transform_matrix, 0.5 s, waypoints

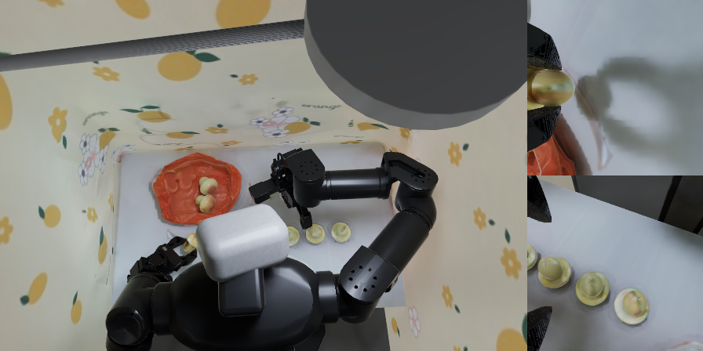R 234 -154 180, -43 -8 -90, 82 37 -43, 92. L 192 210 55, 38 -37 -85, 75 66 5, 41. Camera 6 -47 1377, 30 -1 -95, -7 -100 -1
right matrix: -0.368 0.823 -0.434 0.234 0.925 0.370 -0.083 -0.154 0.092 -0.432 -0.897 0.180; gripper: 0.092
left matrix: -0.544 0.749 0.377 0.192 0.655 0.661 -0.366 0.210 -0.523 0.048 -0.851 0.055; gripper: 0.041

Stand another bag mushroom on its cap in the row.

right matrix: -0.368 0.823 -0.432 0.234 0.925 0.370 -0.082 -0.154 0.093 -0.430 -0.898 0.180
left matrix: -0.006 0.869 0.495 0.191 0.861 0.257 -0.440 0.183 -0.509 0.424 -0.749 0.059; gripper: 0.025
